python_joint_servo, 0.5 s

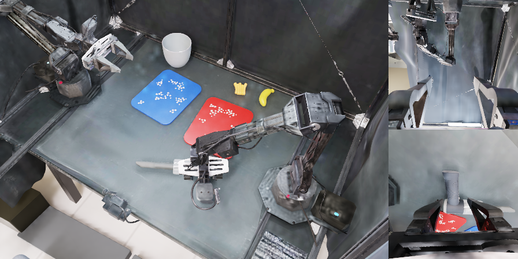R joints 29 -2 35 -6 57 -90, -120 -198 64, 8 3 -100, -52 85 -2, 63. L joints 2 -56 71 0 -16 -2, 7 175 289, 2 -100 0, 100 2 -6, 63. Camera -613 -455 1093, 51 30 -81, 51 -86 0
right.servo_j([0.508, -0.039, 0.614, -0.109, 1.002, -1.566])
right.gripper.move(0.063)
left.servo_j([0.038, -0.972, 1.237, -0.009, -0.273, -0.027])
left.gripper.move(0.063)

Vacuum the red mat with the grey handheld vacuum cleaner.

right.servo_j([0.496, -0.004, 0.665, -0.117, 0.915, -1.572])
